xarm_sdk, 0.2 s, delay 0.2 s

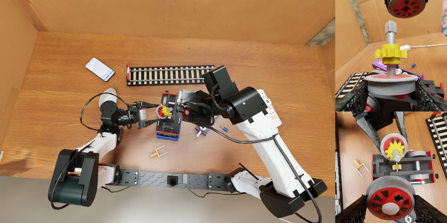R 230 -32 280, 9 53 -84, 99 -16 1, 47. L 251 72 196, 21 -98 -3, -96 -19 -22, 47. Camera 28 31 901, 31 1 -95, 5 -100 1
right.set_servo_cartesian([229.6, -32.1, 280.4, 179.6, -32.8, 81.1])
right.set_gripper_position(426)
left.set_servo_cartesian([250.7, 71.8, 196.2, -98.4, -77.2, -159.9])
left.set_gripper_position(427)

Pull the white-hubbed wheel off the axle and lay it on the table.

right.set_servo_cartesian([214.5, -73.0, 222.1, 180.3, -24.0, 80.6])
right.set_gripper_position(267)
left.set_servo_cartesian([248.4, 67.8, 204.1, -95.3, -75.9, -164.6])
left.set_gripper_position(270)
